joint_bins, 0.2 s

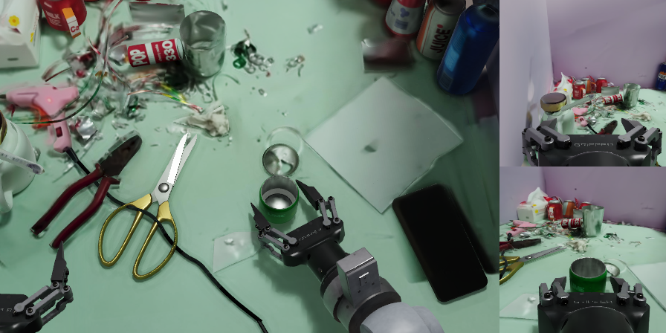R joints -79 72 9 97 10 -11 -1, 505 -89 25, 86 34 -37, 37 -93 0, 71. L joints 109 -72 -35 -129 -16 13 -2, 422 230 176, 96 -13 -26, -14 -99 -2, 102. Camera 84 1 1017, 43 -5 -90, -12 -99 0

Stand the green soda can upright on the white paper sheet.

128 128 128 128 127 127 129 113 128 128 128 128 128 128 128 255
